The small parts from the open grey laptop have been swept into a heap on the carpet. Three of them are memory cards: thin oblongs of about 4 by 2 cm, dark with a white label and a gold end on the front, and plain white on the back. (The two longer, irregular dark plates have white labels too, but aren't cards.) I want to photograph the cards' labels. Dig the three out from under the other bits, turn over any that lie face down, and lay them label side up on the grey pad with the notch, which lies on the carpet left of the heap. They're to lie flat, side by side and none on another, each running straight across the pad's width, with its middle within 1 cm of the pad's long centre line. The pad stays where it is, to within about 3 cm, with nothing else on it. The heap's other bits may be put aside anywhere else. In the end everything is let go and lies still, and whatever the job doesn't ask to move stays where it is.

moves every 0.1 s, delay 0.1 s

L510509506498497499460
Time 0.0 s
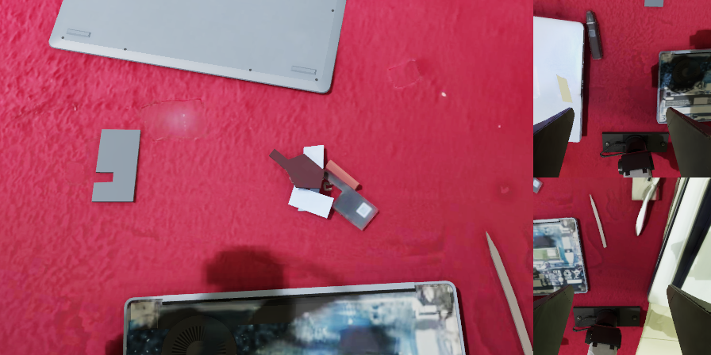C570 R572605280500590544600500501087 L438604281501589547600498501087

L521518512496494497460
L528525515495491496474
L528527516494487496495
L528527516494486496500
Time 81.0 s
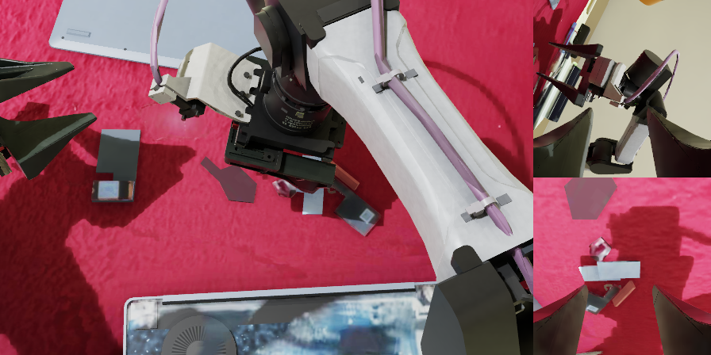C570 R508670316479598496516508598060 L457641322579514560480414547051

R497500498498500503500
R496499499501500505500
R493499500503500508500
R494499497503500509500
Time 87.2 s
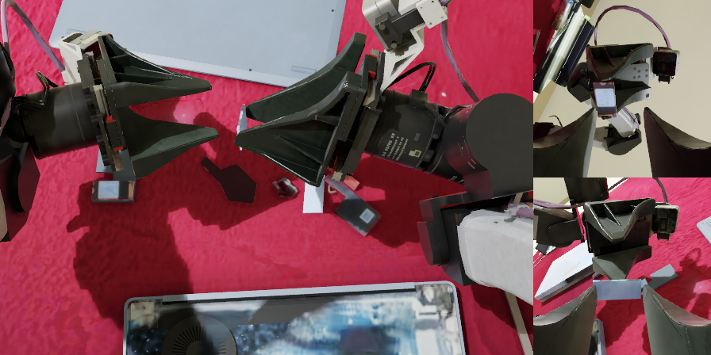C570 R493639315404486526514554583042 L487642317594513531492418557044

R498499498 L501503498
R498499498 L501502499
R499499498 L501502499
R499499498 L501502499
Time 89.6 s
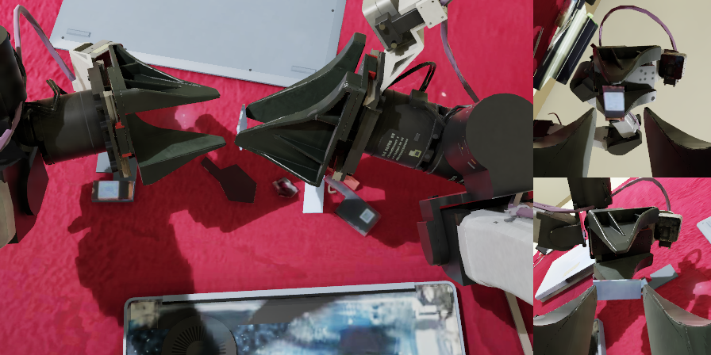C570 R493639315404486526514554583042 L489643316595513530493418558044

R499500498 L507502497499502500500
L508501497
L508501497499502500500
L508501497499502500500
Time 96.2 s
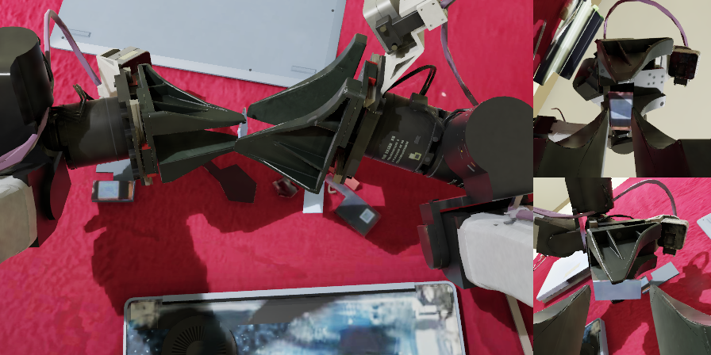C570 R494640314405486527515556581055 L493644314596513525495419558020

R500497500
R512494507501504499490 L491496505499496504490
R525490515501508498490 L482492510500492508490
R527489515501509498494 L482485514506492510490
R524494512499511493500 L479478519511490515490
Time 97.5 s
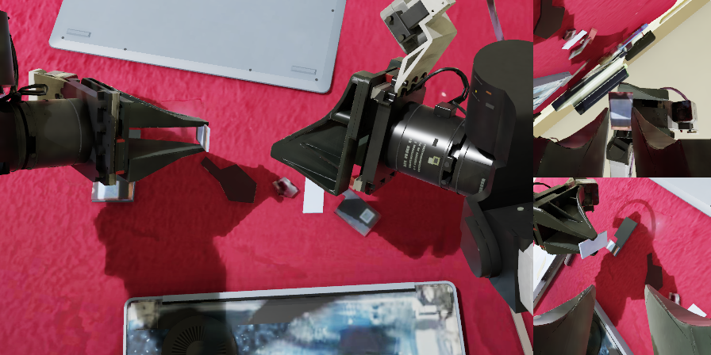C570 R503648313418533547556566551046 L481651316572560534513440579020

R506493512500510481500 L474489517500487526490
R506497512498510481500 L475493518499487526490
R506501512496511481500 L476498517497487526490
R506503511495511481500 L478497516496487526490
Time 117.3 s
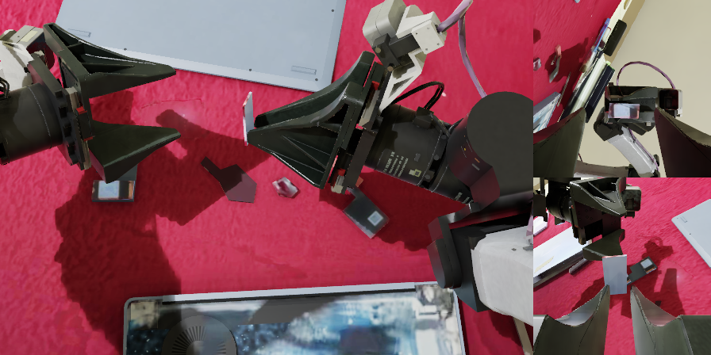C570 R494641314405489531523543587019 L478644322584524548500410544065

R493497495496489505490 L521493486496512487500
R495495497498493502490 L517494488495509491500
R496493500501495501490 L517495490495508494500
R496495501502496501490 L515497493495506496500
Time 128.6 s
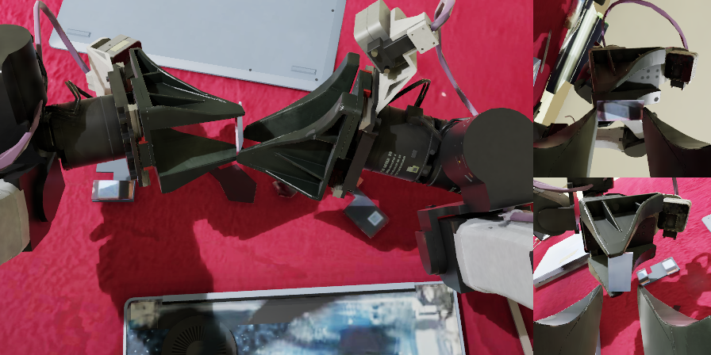C570 R493643311403487521512548587032 L493642314595515529499413549041

R513496511499505501500 L492496505505498504490
R526496519499509501500 L483493508508496508490
R531496522499511501500 L480490509513496510490
R537496524499512501500 L478490509519497514490
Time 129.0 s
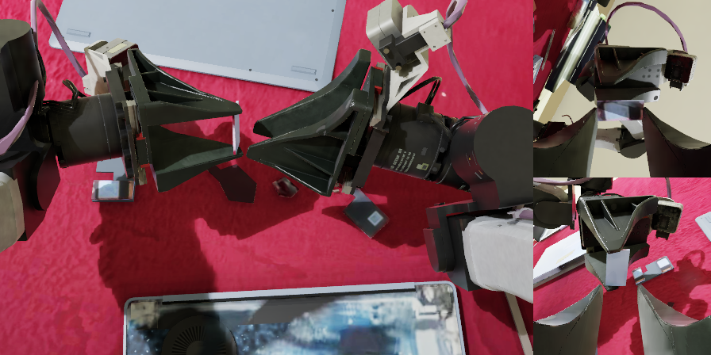C570 R499643315404487525517547587032 L490643315593520530501415553041

R538496523499512502500 L481491506520498518490
R535495521499511502500 L485491503521500518490
R537495520499511502500 L484492504523501519490
R538496520498512502500 L483493505522501520490
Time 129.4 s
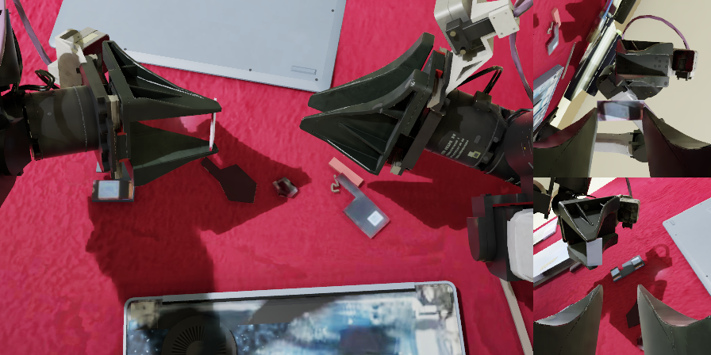C570 R510643321407487535526547585032 L486645316590532531514414548041

R536496518498511502500 L483494505520500519490
R538496517499511502500 L482494505519501520490
R540496517499512502500 L482494505518501520490
R538496515499511502500 L483493505517501519490
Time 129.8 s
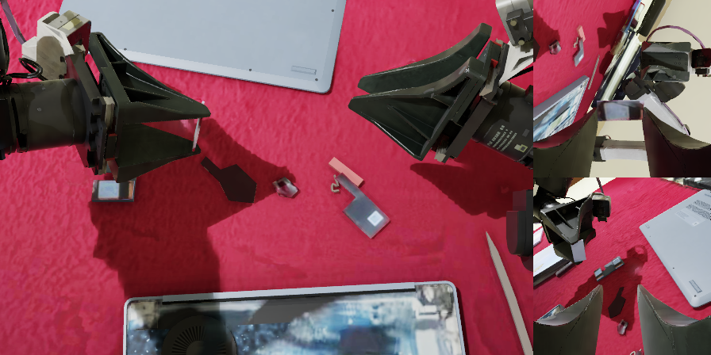C570 R522643325412487545535547581032 L482647316583544533530413540041

R525496511499508502500 L481495505517501521490
R512496507499505502500 L479496505516501524490
R504496504499503502500 L477497505516502526490
R503496504499503502500 L475497506516503527490
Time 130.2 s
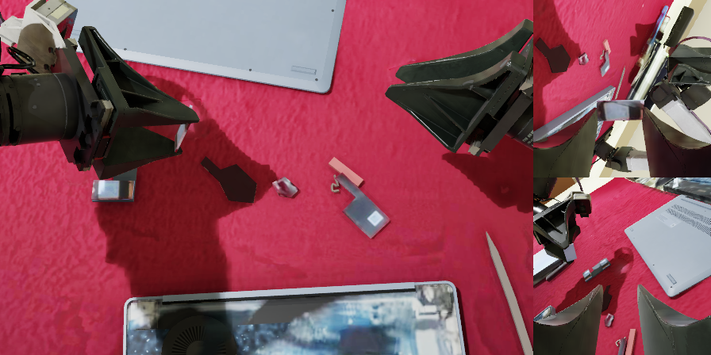C570 R527643327414487549538547580032 L478650317574557536547418533041

R504496504499503502500 L476498506516503528490
R504496504499503502500 L476499506515504529490
R503496504499503502500 L477499505514504529490
R504496504499503502500 L478498505513505529490
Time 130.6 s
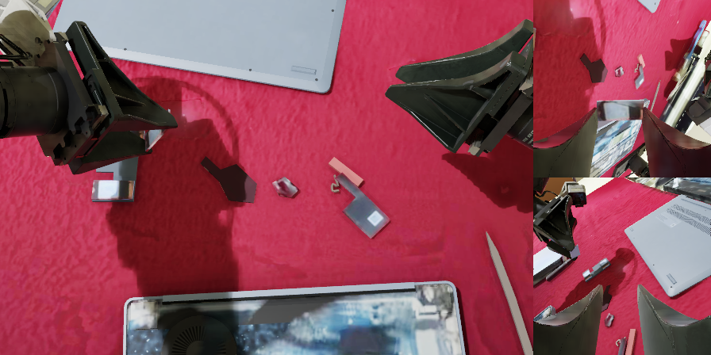C570 R527643327414487549538547580032 L471653318558571540568431525041

R504496504499503502500 L480498504512506529490
R504496505499503502500 L480498505512506529490
R504496505499503502500 L479501502510506529490
R504496505499503502500 L479503500508506529490
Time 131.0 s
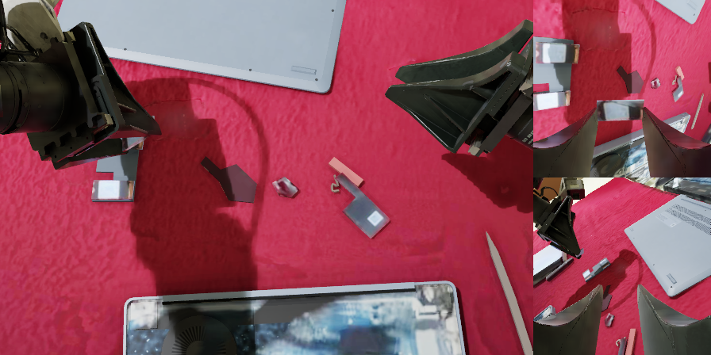C570 R527643327414487549538547580032 L466657319541582541585449517041

R504496505499503502500 L479503500508507529490
R503496505499503502500 L478503500508507528490
R503496504499503502500 L477506500506507528490
R503496504499502502500 L477511498504507528490
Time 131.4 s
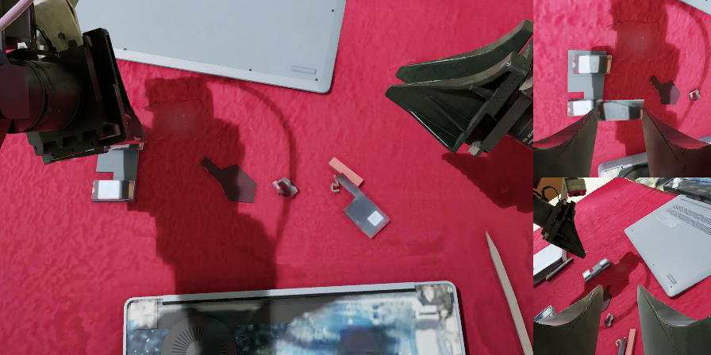C570 R527643327414487549538547580032 L461661321522587544595472509041

R503496504499502502500 L483509495502506522490
R503496504499502502500 L485512494501505519490
R503496504 L486514494500505517490
R503496504 L488515493500505516490
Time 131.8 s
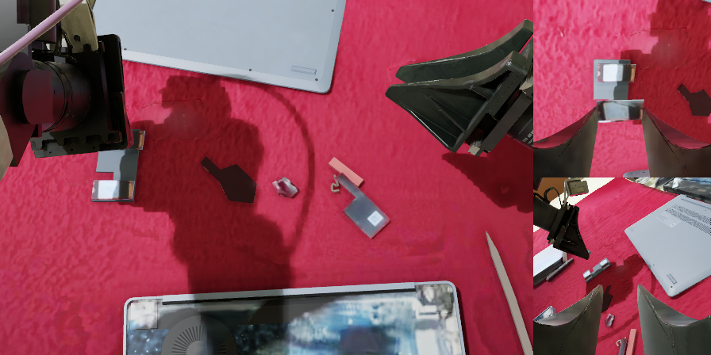C570 R527643327414487549538547579032 L458663322508589546599489503041

R503496504 L493516492499504512490
R503496504 L496517491497503509490
R503497504 L498517491497503506490
R502497503 L499518492497503505490
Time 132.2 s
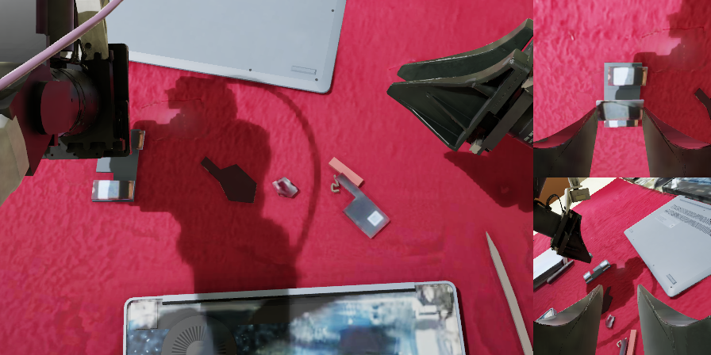C570 R528642328415487551539549578032 L457665322503588547600497500041

R501498502 L500520491496503505490
R500498502 L500519490496502504490
R500498502 L500516490497502504490
R500498501 L499513491497502503490
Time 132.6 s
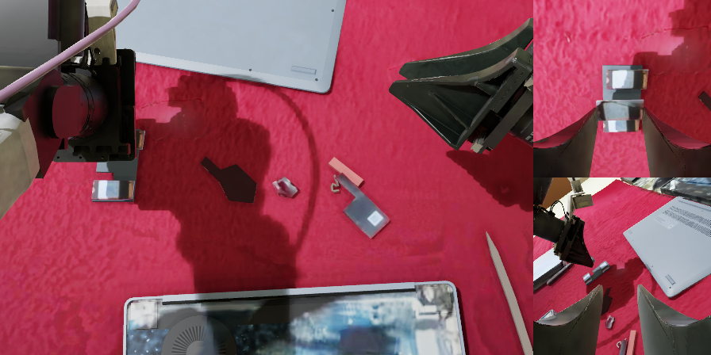C570 R528642328415486551539549578032 L457667322502589546600498499041

R500498501 L499511491497502503490
R500498501 L499510492497501503490
R500498501 L499510492497501503490
R500498501 L499510492497501503490
R500498501 L499510492497501503490
R500498501 L499509492497501502490
R500498501 L499509492498501502490
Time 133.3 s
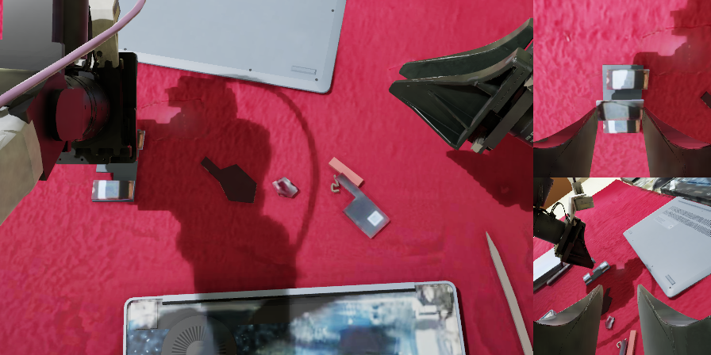C570 R528642328415486551539549578032 L457668321501589546600499499041

R500498501 L499509492498501502490
R500498501 L499508493498501502490
R500498501 L499506495
R500498501 L499505495
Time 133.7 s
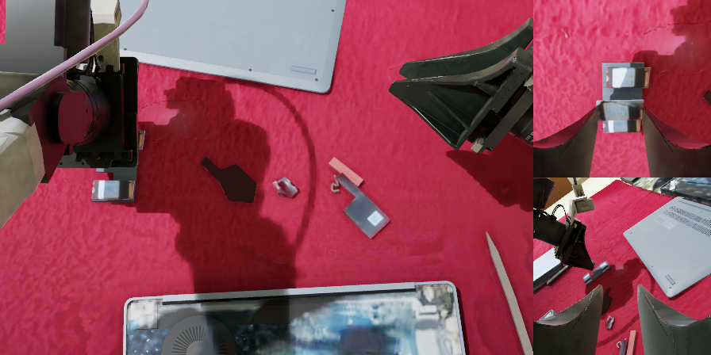C570 R528642328415486551539549578032 L457669321501589545600500499041

L499505495
L499505495
L499505495
L499505495
L499504496
L500502497
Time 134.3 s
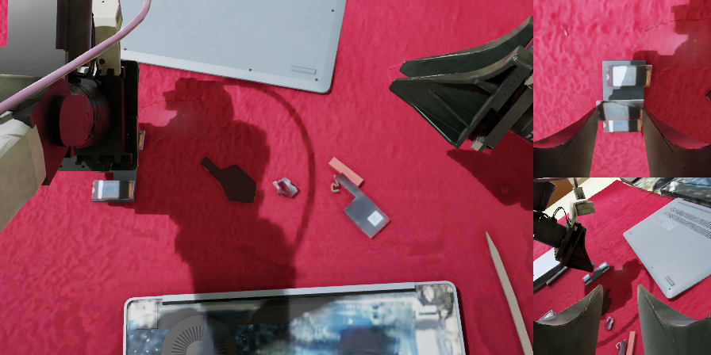C570 R528642328415486551539549578032 L457670320500590544600501499041

hold
hold
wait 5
L501502501
L502504502502501500490
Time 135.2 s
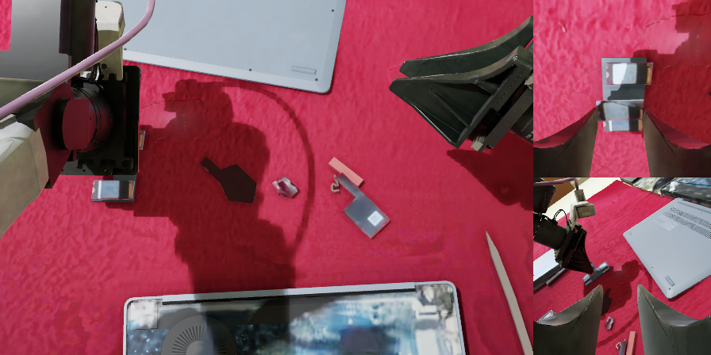C570 R528642328415486551539549578032 L457671319500590544600501498041

L502507502503501500490
L502507500
L501506498
L501506499499500500490
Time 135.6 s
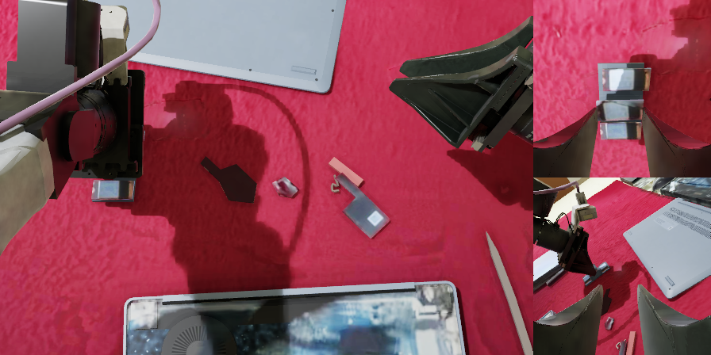C570 R528642328415486551539549578032 L458673320500589546600501497041

L500506498
L500508498497500500490
L500511497496500500490
L500512497496500500490
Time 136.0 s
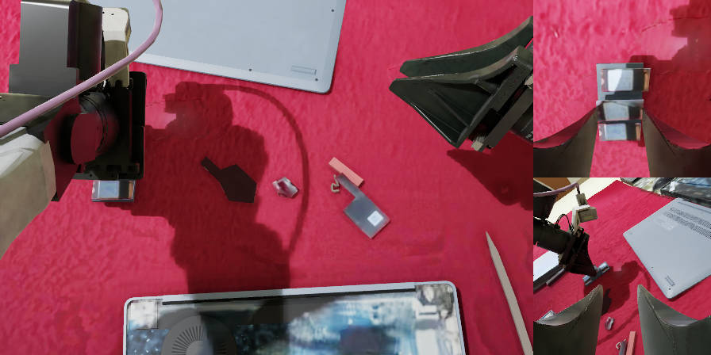C570 R528642328415486551539549578032 L458674320500589545600501497041

L500512498496500500490
L500511497496500500490
L500512497496500500490
L500515497496500500490
L500500500500500500490
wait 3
L500501500500500500514
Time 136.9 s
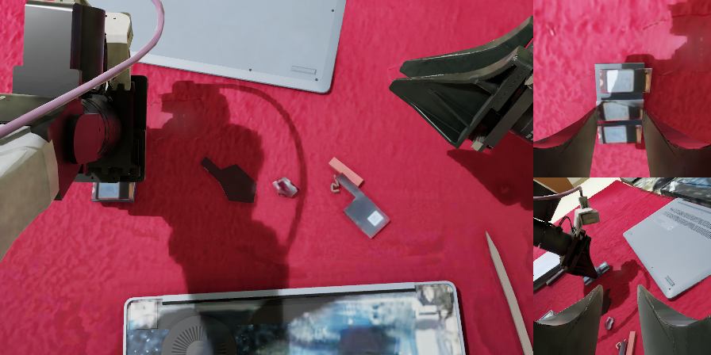C570 R528642328415486551539549578032 L458675319500589545600501497041

L500501500500500500509
L501501500500500500506
L503501500
L503501499
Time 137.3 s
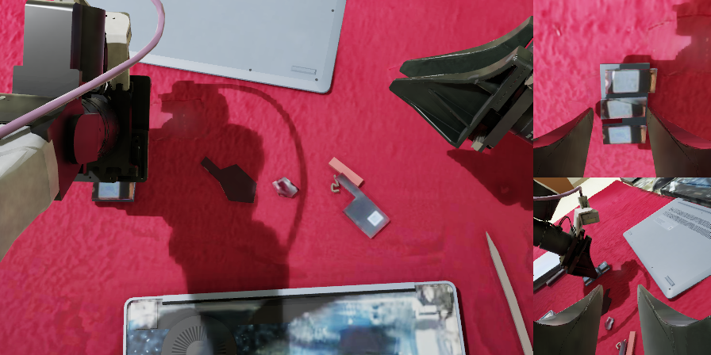C570 R528642328415486551539549578032 L457675319498589545600504497050

L503501500
L503501499
L503501499
L503501499
L503502499
L503502499
L503501499
L503501499
L503501500
L503501499
L503501499
L503501499
L503501499
L503501499
L503501499
L503489502503500498500
L503477505506500498500
L498471506508499497500
L493465507509498497500
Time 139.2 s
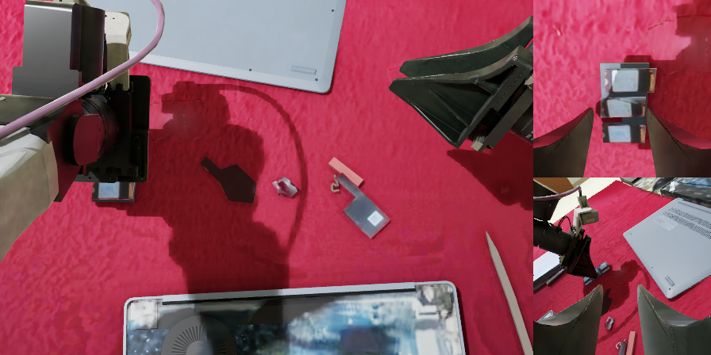C570 R528642328415486551539548578032 L457673320498589546600503497050

L479463508510494498500
L467465507509491499500
L467472506507491499500
L464474504507490499500
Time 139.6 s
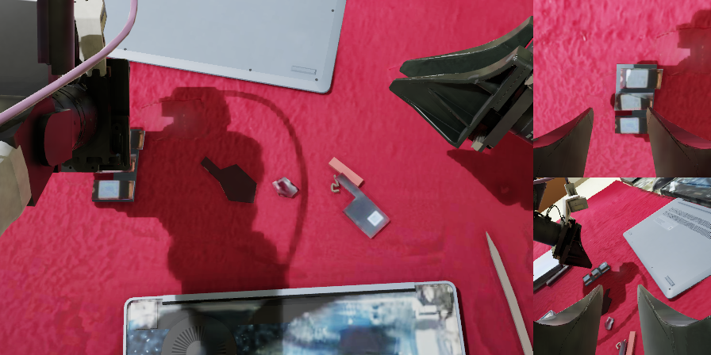C570 R528642328415486551539548578032 L451666321497585552600502503050

L462474502507490499500
L460472502507489500500
L463473501507490500500
L469475500506492500500
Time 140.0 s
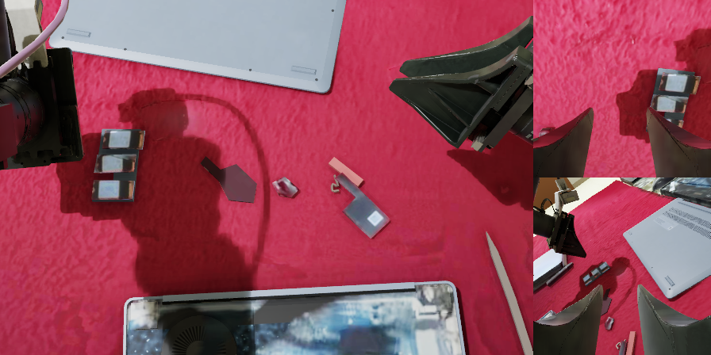C570 R528642328415486551539548578032 L441663321492584554599502512050

L473476500506492500500
L476477500506493500500
L479478500506494500500
L481480500505495500500
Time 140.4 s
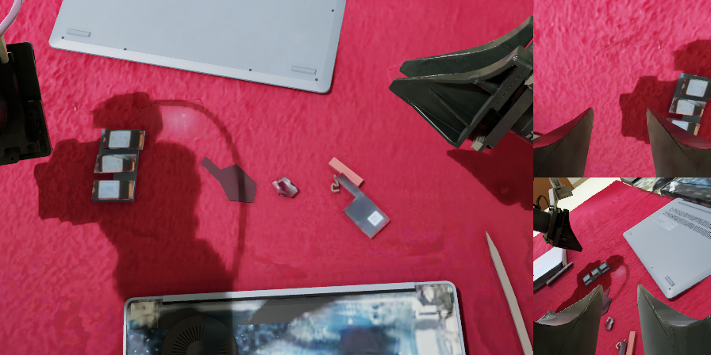C570 R528642328415486551539548578032 L435660321488582555598502518050

L483481500505495500500
L487483501504496500500
L490486501503497500500
L492489501503497500500
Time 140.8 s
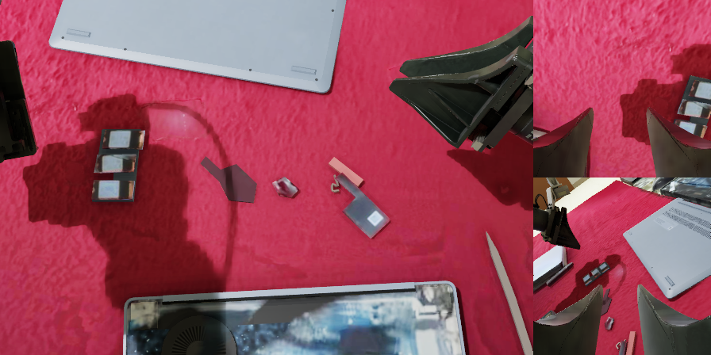C570 R528642328415486551539548578032 L432660320487582556598502520050

L492492501502497500500
L492492501502497500500
L492492501502497499500
L492492501502497499500
L492492501502497500500
L492492501502497500500
L492492501502497500500
L492492501502498499500
L492492501502498499500
L494492501
L496492501
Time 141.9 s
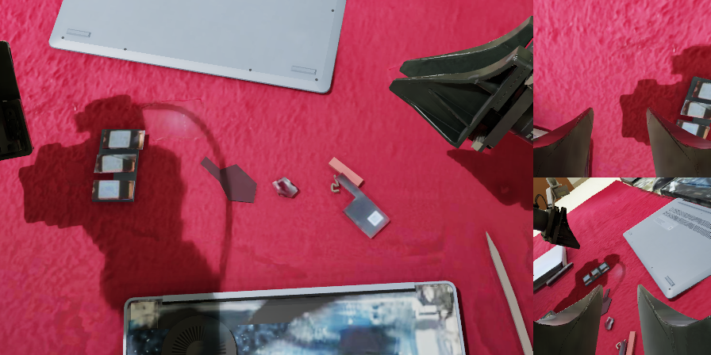C570 R528642328415486551539548578032 L431660320487582556598502521050

L496492502
L496492502
L496492502
L496492502
L496492502
L497492502
L498492502
L499493502
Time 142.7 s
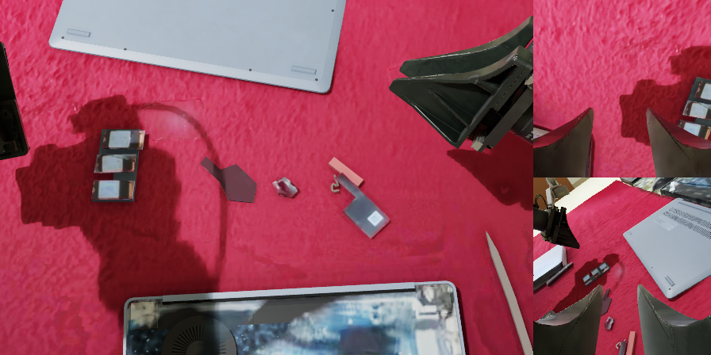C570 R528642328415486551539548578032 L430660320487582555598501521050

L500492503
L500492503
L500492503
L499492503
L499492503
L499492503
L499493503
L499493503
L500493503
L500494503
L499494503
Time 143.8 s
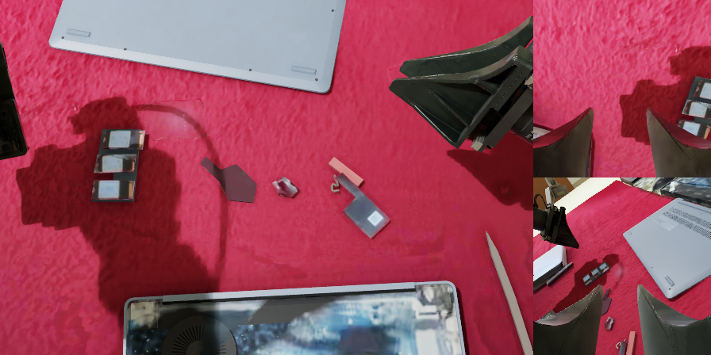C570 R528642328415486551539548578032 L430659320487582556598501521050

L499495503
L500495503
L500495502
L500495502
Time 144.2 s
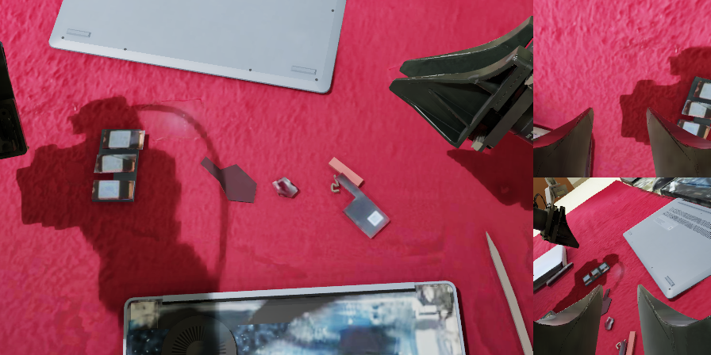C570 R528642328415486551539548578032 L430659320487582556598501521050

L499495502
L499496502
L500496502
L500496502
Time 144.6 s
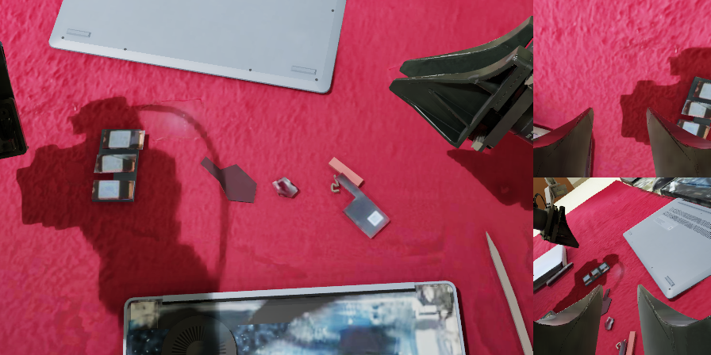C570 R528642328415486551539548578032 L430659320487582556598501522050

L500496502
L500496502
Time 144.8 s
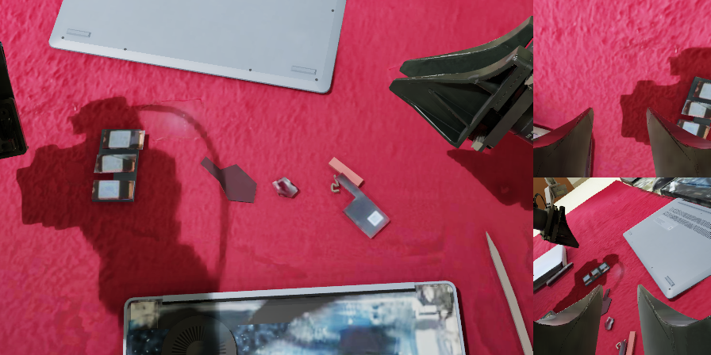C570 R528642328415486551539548578032 L430659320487582556598501522050

done
